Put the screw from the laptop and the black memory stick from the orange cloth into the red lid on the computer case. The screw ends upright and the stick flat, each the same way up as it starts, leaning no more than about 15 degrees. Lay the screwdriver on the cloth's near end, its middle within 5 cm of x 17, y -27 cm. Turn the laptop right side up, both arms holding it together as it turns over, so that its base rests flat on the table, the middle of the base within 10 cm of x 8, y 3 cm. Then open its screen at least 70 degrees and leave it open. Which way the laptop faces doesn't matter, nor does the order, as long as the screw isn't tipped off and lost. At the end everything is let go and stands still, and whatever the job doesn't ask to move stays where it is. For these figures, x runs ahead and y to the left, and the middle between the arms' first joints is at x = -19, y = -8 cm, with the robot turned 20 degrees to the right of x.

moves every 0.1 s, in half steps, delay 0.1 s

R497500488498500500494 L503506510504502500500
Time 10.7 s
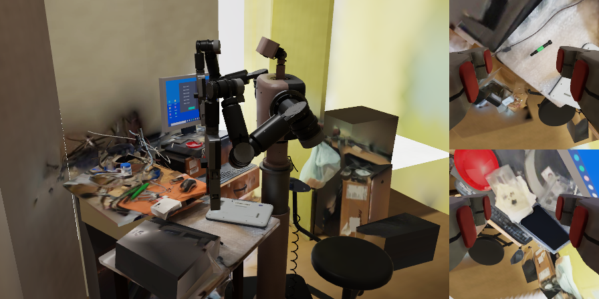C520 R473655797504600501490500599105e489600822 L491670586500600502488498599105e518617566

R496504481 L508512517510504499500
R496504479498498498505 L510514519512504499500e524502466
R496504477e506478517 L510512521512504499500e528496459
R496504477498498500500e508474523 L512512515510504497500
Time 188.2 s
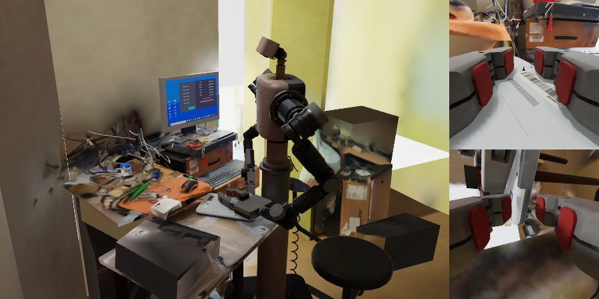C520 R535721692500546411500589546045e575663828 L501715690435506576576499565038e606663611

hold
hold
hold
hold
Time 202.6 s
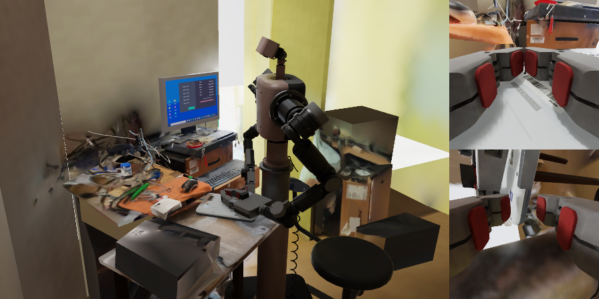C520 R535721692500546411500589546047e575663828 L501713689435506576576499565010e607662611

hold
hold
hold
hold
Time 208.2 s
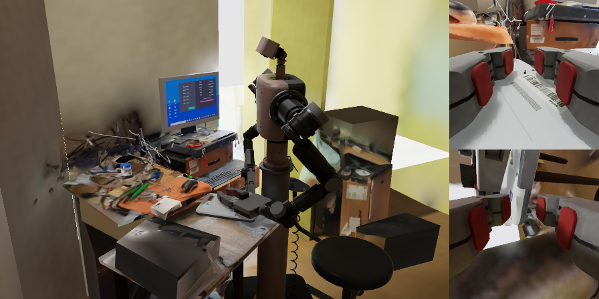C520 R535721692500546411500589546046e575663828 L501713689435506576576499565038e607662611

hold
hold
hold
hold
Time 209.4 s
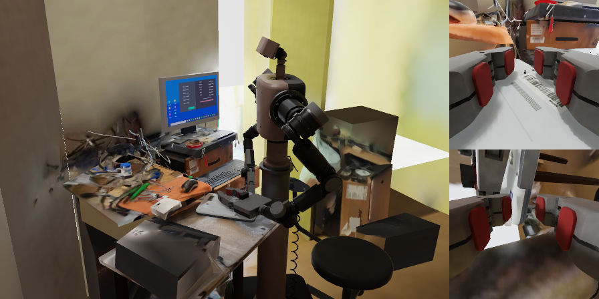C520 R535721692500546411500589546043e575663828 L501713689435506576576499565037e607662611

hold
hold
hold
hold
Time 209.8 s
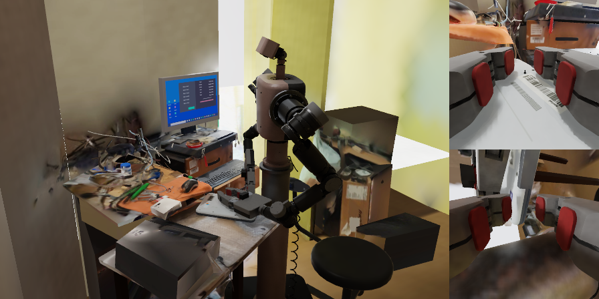C520 R535721692500546411500589546044e575663828 L501713689435506576576499565037e607662611

hold
hold
hold
hold
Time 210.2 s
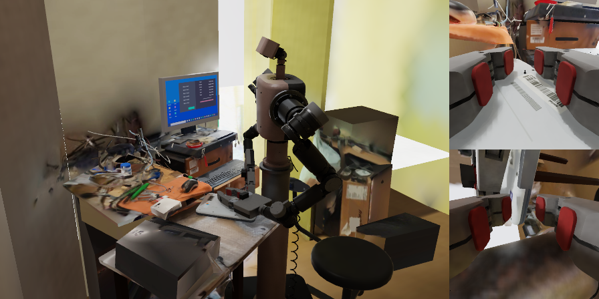C520 R535721692500546411500589546044e575663828 L501713689435506576576499565038e607662611

hold
hold
hold
hold
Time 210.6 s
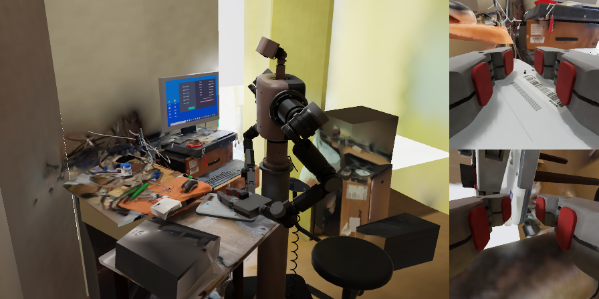C520 R535721692500546411500589546044e575663828 L501713689435506576576499565039e607662611

hold
hold
hold
hold
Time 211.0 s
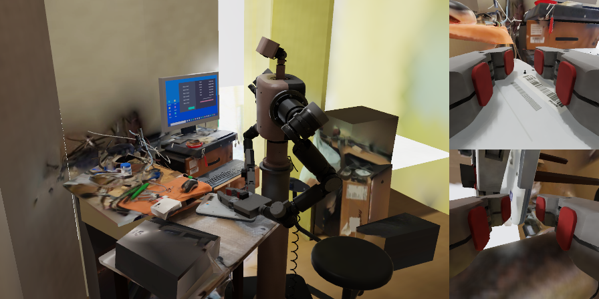C520 R535721692500546411500589546044e575663828 L501713689435506576576499565038e607662611

L500502502
L500502504
L500502504
L500504504
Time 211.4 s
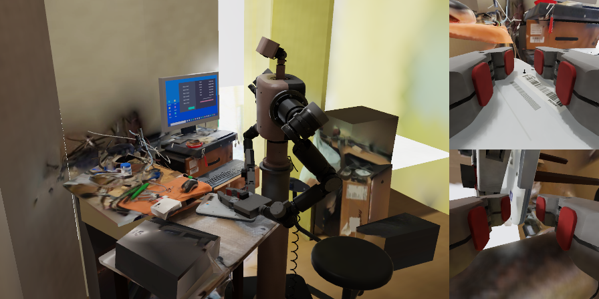C520 R535721692500546411500589546045e575663828 L501714690435506576576499565038e607662611

L498502504
L498502504
L500502504
L500504502
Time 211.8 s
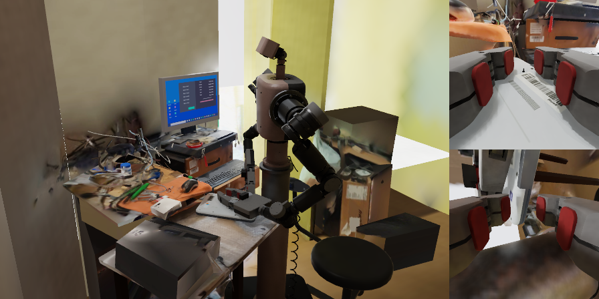C520 R535721692500546411500589546046e575663828 L501714690435506576576499565038e607663611

L500504500
L500504500
L500504500
L500504500
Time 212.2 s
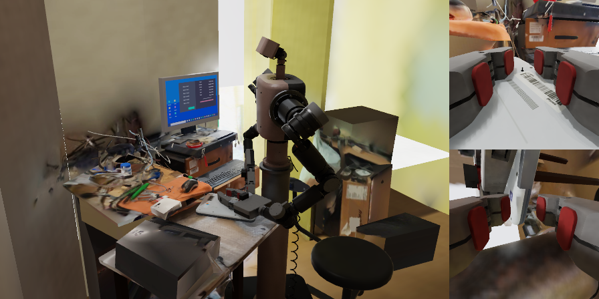C520 R535721692500546411500589546046e575663828 L501715691435506576576500565038e606663611

hold
hold
hold
hold
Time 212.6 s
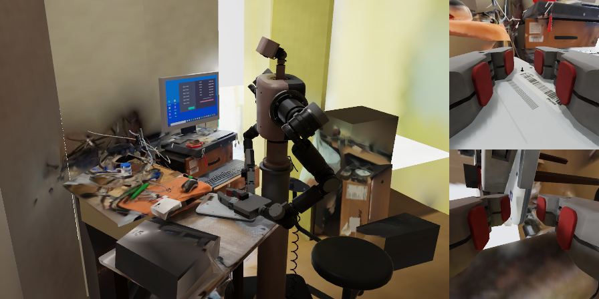C520 R535721692500546411500589546046e575663828 L501715691436506576576500565038e606663611

hold
hold
hold
hold
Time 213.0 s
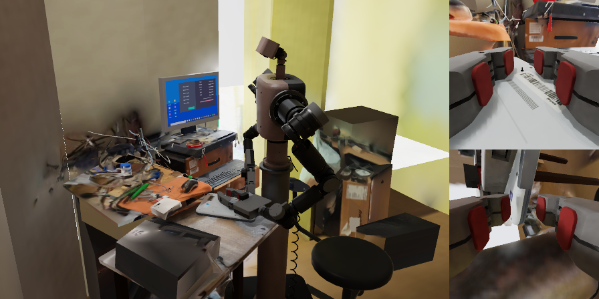C520 R535721692500546411500589546046e575663828 L501715691436506576576500565038e606663611

hold
hold
hold
hold
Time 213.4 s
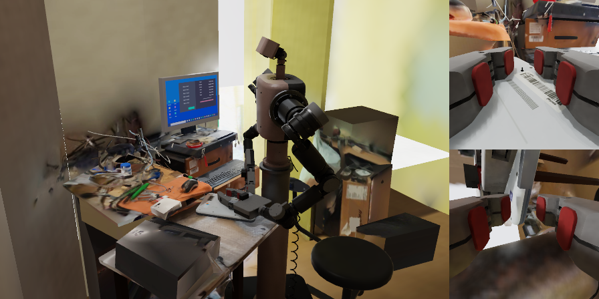C520 R535721692500546411500589546046e575663828 L501715691436506576576500565038e606663611

hold
hold
hold
hold
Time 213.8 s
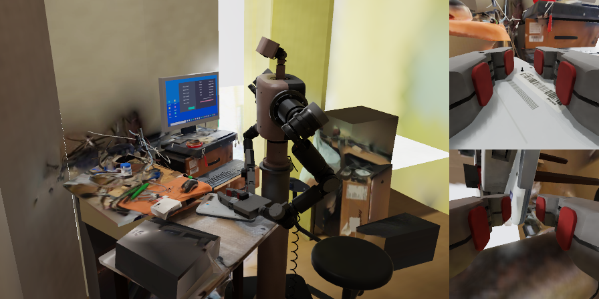C520 R535721692500546411500589546046e575663828 L501715691436506576576500565038e606663611

hold
hold
hold
hold
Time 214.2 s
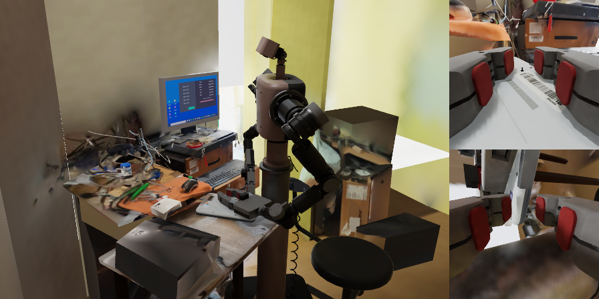C520 R535721692500546411500589546045e575663828 L501715691436506576576500565038e606663611

hold
hold
hold
hold
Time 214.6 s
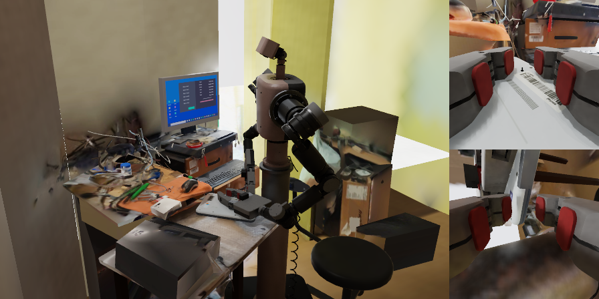C520 R535721692500546411500589546043e575663828 L501715691436506576576500565038e606663611

hold
hold
hold
hold
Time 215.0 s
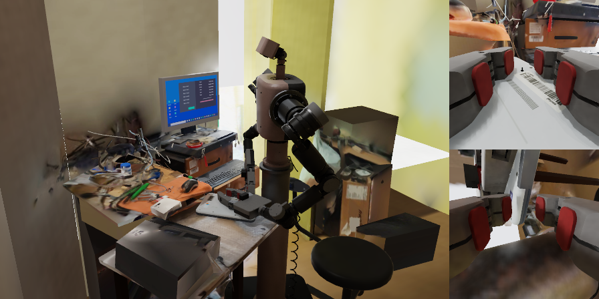C520 R535721692500546411500589546044e575663828 L501715691436506576576500565038e606663611

hold
hold
hold
hold
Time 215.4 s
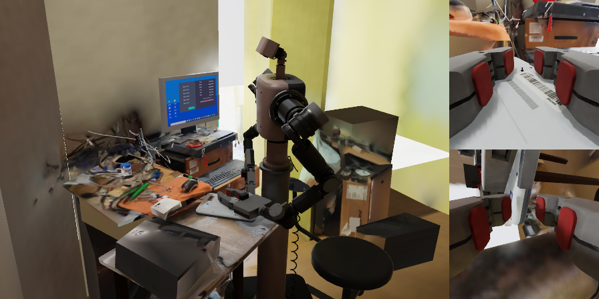C520 R535721692500546411500589546044e575663828 L501715691436506576576500565038e606663611

hold
hold
hold
hold
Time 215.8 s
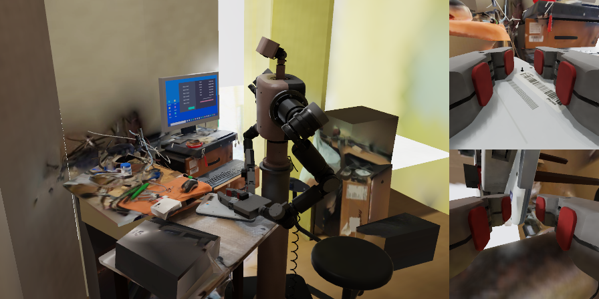C520 R535721692500546411500589546044e575663828 L501715691436506576576500565038e606663611

hold
hold
hold
hold
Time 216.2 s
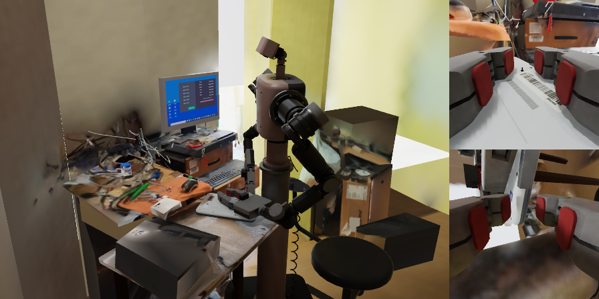C520 R535721692500546411500589546045e575663828 L501715691436506576576500565038e606663611

hold
hold
hold
hold
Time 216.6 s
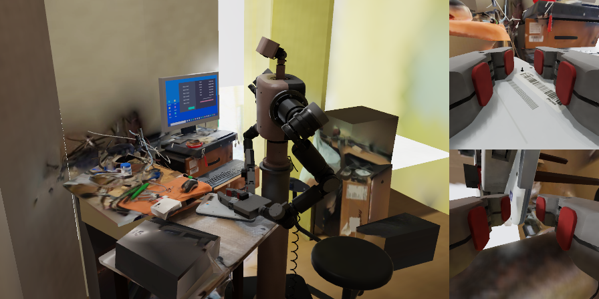C520 R535721692500546411500589546046e575663828 L501715691436506576576500565038e606663611

hold
hold
hold
hold
